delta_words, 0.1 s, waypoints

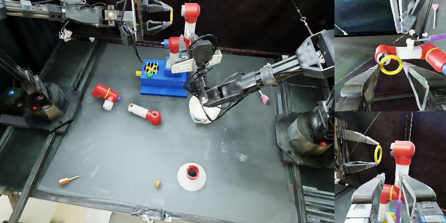R 54 485 584, -23 -24 94, 97 -3 23, 25. L -6 455 644, 100 6 3, -6 100 -3, 44. Camera 777, -1 84 54, 100 2 0

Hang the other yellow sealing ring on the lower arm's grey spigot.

R left 1 up 1 tipaway 0 open 1 L right 12 up 13 away 11 tipaway 3 tipright 2 close 4
